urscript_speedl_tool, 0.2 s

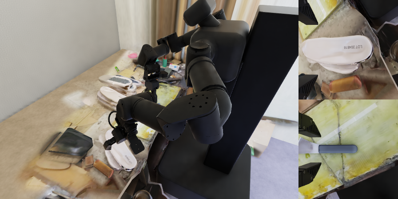R -1 742 884, -11 99 -9, 59 -1 -80, 61. L -150 695 520, -24 91 35, -82 0 -57, 108. Camera 806, 0 63 78, 100 0 0

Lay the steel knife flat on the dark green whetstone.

speedl(in_tool([0.004, 0.004, 0.001, 0.00, 0.00, 0.00]), a=5) # right
rq_move(111) # right
speedl(in_tool([0.000, 0.000, 0.000, 0.00, 0.00, 0.00]), a=5) # left
rq_move(0) # left
